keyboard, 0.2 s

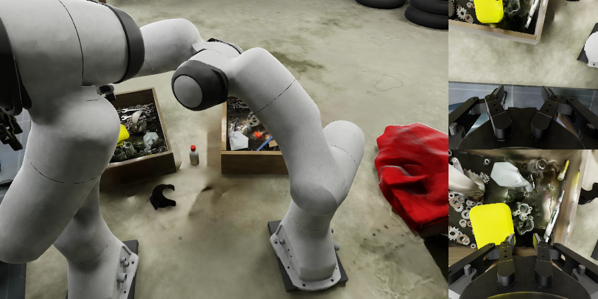R -425 642 724, 11 99 -11, 40 -14 -91, 36. L -595 521 568, -1 100 0, 47 1 -88, 70. Camera 794, 0 71 71, 100 0 0

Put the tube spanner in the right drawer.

R> a5 f1 s16 e5 l1 x1 L> x1
